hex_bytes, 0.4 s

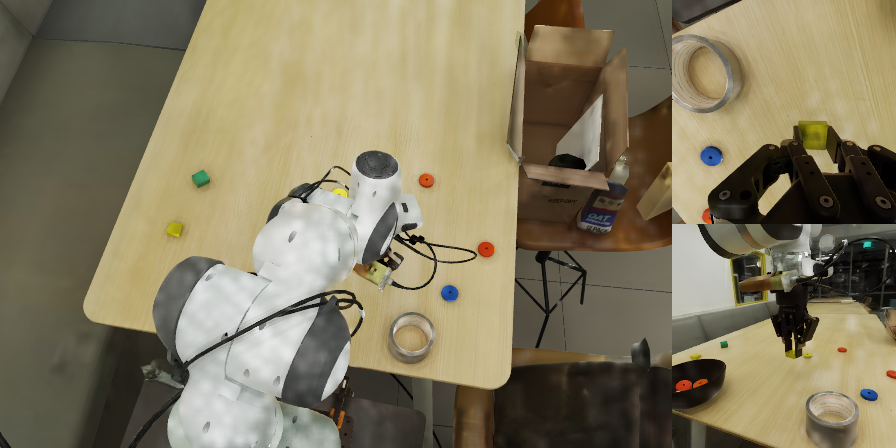R 67 1193 624, 0 100 -2, -83 1 55, 30. Camera 1297, 0 85 52, 100 0 0

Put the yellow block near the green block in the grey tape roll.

8D53248A380C809A73FEB
